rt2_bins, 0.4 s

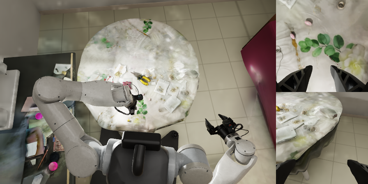R 249 -407 117, 75 30 -59, 38 -93 1, 82. L 309 48 80, 8 -27 -96, -96 -27 0, 31. Camera 13 10 1140, 34 2 -94, 7 -100 1

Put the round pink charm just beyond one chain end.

0 128 128 128 128 128 128 0 159 105 117 118 120 160 156
